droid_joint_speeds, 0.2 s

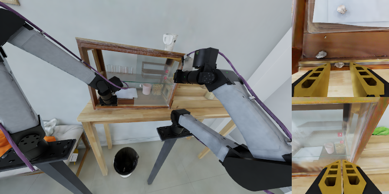R joints 4 14 44 -47 9 3, 173 -325 284, 95 -9 -29, -10 -100 0, 0. L joints -55 95 49 -22 -24 -46, 249 68 40, 54 -5 -84, -8 -100 1, 40. Camera -246 -9 409, 81 -28 -52, -24 -96 13

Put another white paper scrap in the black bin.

[0.00, 0.00, 0.00, 0.00, 0.00, 0.00, 1.00, 0.01, 0.02, -0.02, 0.02, -0.03, 0.02, 0.63]
